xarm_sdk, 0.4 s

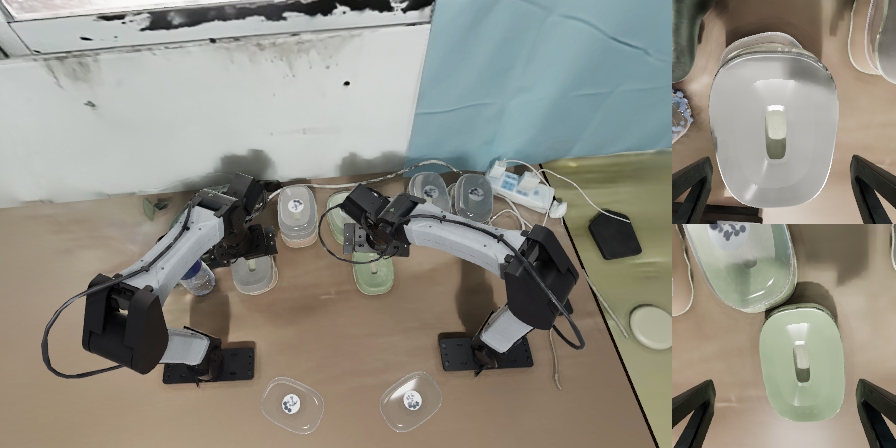R 239 -66 109, 24 10 -96, -5 -99 -12, 97. L 224 217 110, 5 -3 -100, 19 -98 4, 97. Camera -151 24 973, 46 -1 -89, -4 -100 -1
right.set_servo_cartesian([238.7, -65.8, 108.9, -173.1, -13.8, -4.5])
right.set_gripper_position(840)
left.set_servo_cartesian([223.6, 217.2, 109.5, 177.8, -2.8, 11.1])
left.set_gripper_position(839)

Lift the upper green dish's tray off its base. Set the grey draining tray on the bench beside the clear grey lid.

right.set_servo_cartesian([224.2, -76.3, 85.4, -175.0, -16.6, 2.0])
right.set_gripper_position(850)
left.set_servo_cartesian([223.5, 217.0, 109.6, 177.8, -2.8, 11.0])
left.set_gripper_position(850)
